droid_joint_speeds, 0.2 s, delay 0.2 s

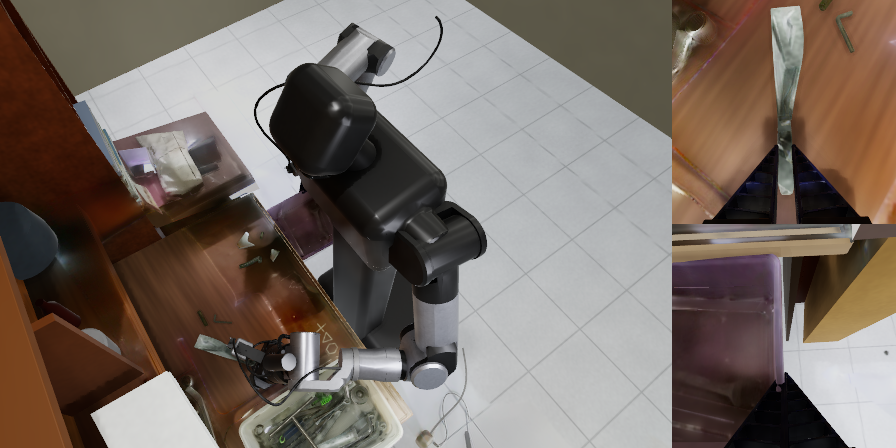R joints 74 -34 12 -111 -24 -11 -92, -43 -340 -24, 59 -4 -80, -6 -100 1, 2. L joints -18 28 -25 -105 40 66 113, 375 61 15, 33 -50 -80, -84 -55 0, 15. Camera 374 418 1239, -30 -40 -86, -80 60 0

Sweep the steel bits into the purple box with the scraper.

[-0.01, 0.00, 0.01, 0.02, 0.00, -0.01, 0.00, 1.00, 0.01, -0.01, -0.05, -0.11, -0.18, 0.05, -0.10, 1.00]
